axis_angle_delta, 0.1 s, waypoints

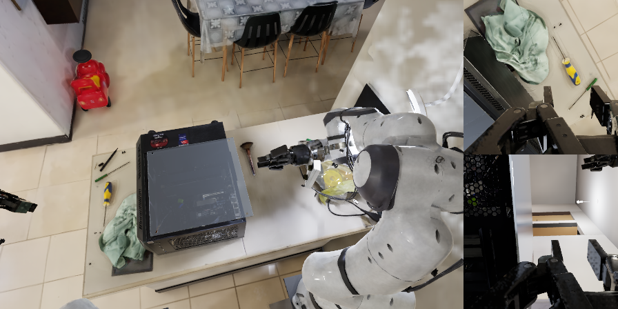R 428 -201 263, 1 100 0, 0 0 100, 31. L 352 462 423, 15 -9 -98, 53 85 0, 41. Camera 4 0 1041, 52 -12 -85, -22 -98 0

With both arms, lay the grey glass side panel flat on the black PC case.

done
